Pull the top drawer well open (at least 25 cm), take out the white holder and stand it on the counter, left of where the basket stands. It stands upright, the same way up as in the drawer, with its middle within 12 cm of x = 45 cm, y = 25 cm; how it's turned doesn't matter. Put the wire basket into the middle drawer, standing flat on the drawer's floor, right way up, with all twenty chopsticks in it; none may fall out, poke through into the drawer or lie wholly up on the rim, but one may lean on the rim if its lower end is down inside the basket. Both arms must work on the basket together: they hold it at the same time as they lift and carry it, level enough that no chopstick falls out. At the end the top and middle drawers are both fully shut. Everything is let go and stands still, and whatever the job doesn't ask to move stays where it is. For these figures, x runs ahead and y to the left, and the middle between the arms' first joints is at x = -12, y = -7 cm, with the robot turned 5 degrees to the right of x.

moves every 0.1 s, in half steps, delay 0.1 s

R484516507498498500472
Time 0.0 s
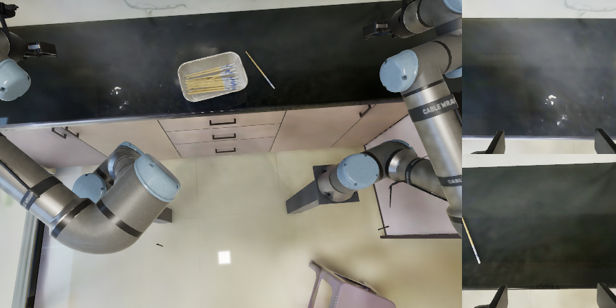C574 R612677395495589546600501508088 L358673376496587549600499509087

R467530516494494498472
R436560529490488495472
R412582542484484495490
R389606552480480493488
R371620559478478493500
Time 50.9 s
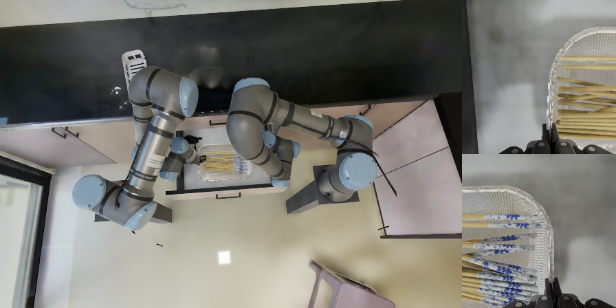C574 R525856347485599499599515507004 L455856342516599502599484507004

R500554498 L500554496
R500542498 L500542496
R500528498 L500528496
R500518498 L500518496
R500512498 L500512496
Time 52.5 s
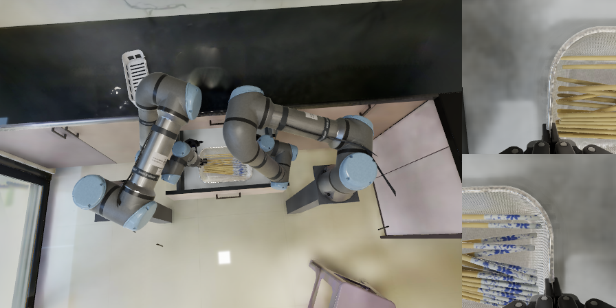C574 R525865347485599499599515507017 L455865341516599501599484506012

R502408494504490496511 L488406503500500500516
R495376486508480492500 L486372505
R476348467519460485500 L486336507500500500540
R459332448525442477500 L487312509500500500540
R446342413534426472540 L491302510500500500540
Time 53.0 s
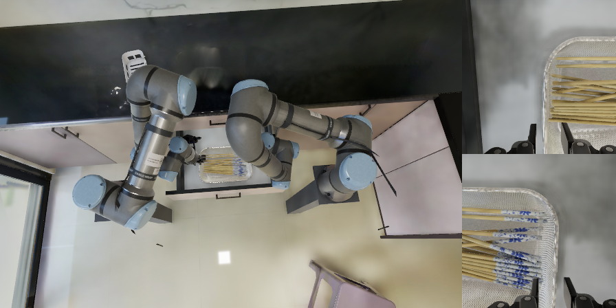C574 R524851345488599501598512515028 L453851342515599501599485506027

R440356383538414468540 L493300510500500500540
R442390349540410466540 L496312508500500500540
R445418325540408466540 L498326506500500500534
R450444309540410466540 L500352504500500500520
R452462299540412466529 L500372502500500498519
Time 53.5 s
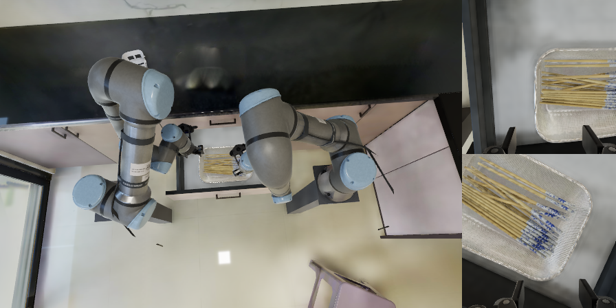C574 R515832327500599517583490555063 L453822344515599501599485506071

R450488299542410466519 L500400502500500498512
R448510303544406464519 L502422502
R450556341544404464506 L502448502
R452598377542404464500 L502468502
R462626424538414468500 L500484502
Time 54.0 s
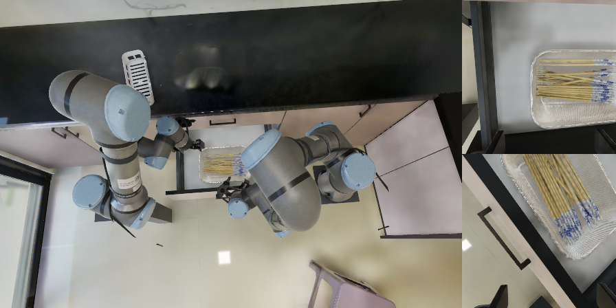C574 R507832296504591541540461583087 L453806344516599501599484506087

R466642458534424470500 L500492502
R473634483529438475500
R478622495525448479500
R484598501519460485500
R488578503515468489500
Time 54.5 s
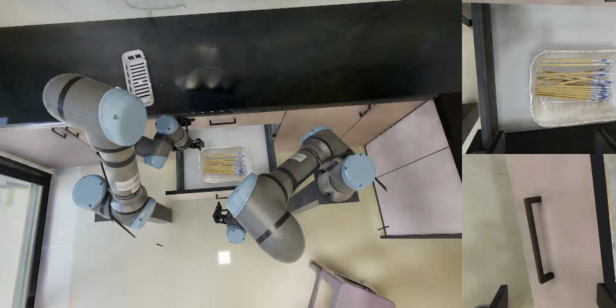C574 R502850291499584555506445584087 L453805344516599501599484506087

R492554504508480492500
R496534502506488494500
R498520502504494496500
R500510502
R500506502
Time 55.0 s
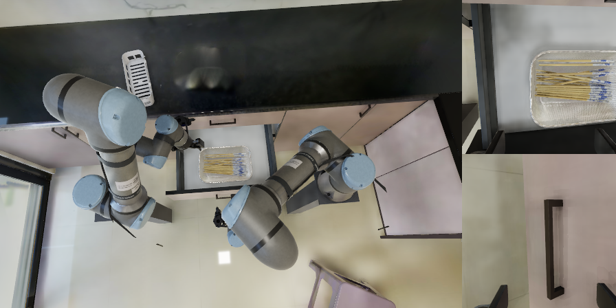C574 R501857291496581558495442581087 L453805344516599501598484506087

R502504502
hold
hold
hold
hold
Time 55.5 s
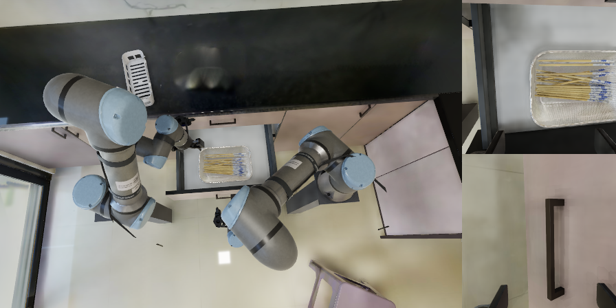C574 R501858292496581559494441580087 L453805344516599501598484506087

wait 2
R497500510
R497502520
R497502524
R499502528
R499502526
R499500524
R499500528
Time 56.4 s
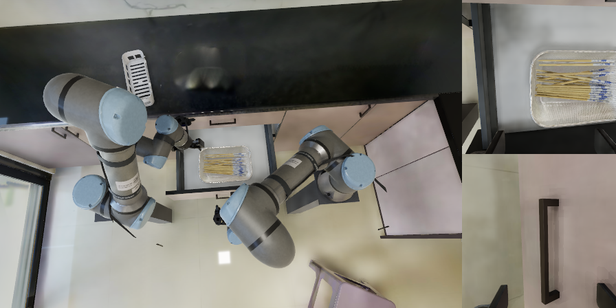C574 R501858295496581559494441580087 L453806344516599501599484506087

R498500530
R498500544
R497500558
R496500580
R495500598
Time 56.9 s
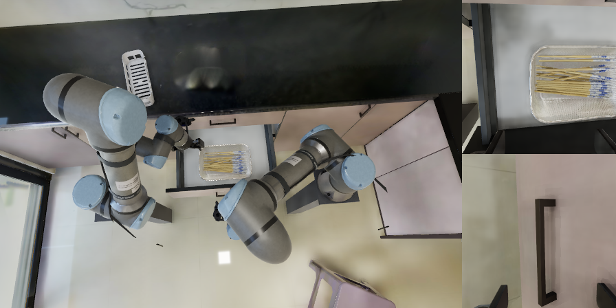C574 R501858300496581559494441581087 L453805344516599501599484506087

R494500624
R493500644
R492500662
R491500674
R491498682
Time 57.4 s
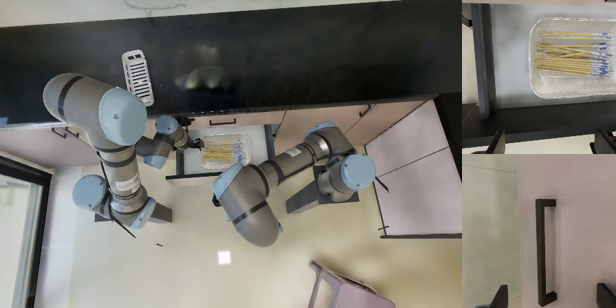C574 R499859318496581559494441581087 L453805344516599501599484506087

R490498686
R490498688
R490500688
R490500686
R491500684
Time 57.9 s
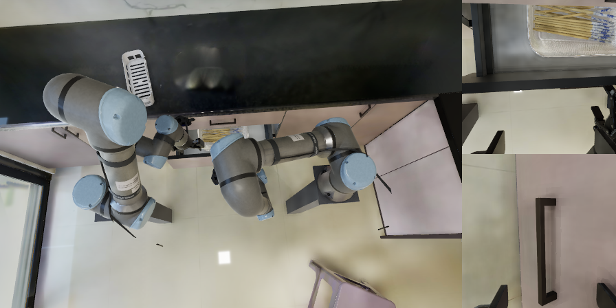C574 R497859345496581559494441581087 L453805344516599501599484506087

R491500672
R492498660
R493498638
R494498618
R495498594
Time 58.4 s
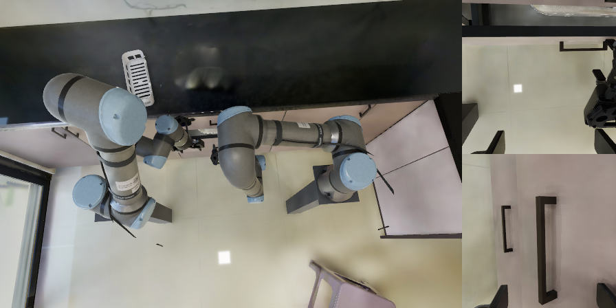C574 R496859371496581559494441581087 L453805344516599501599484506087

R496500572
R497500550
R498500534
R499500524
R499500518
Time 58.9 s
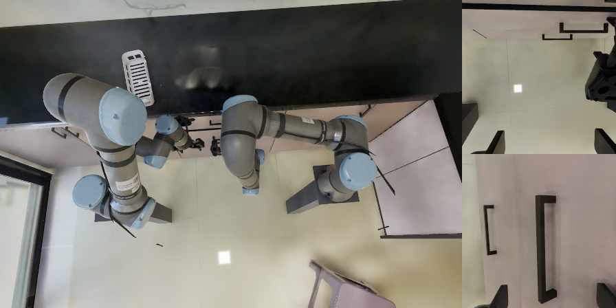C574 R495858380496581559494441581087 L453805344516599501599484506087

R499500512
R500500508
R500500504
hold
hold
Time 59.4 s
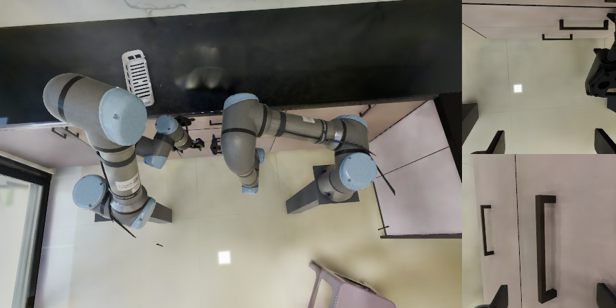C574 R495858382496581559494441581087 L453805344516599501599484506087

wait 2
R501498480
R502494458
R506492430
R507488410
R505484406
R505484408
R504486422
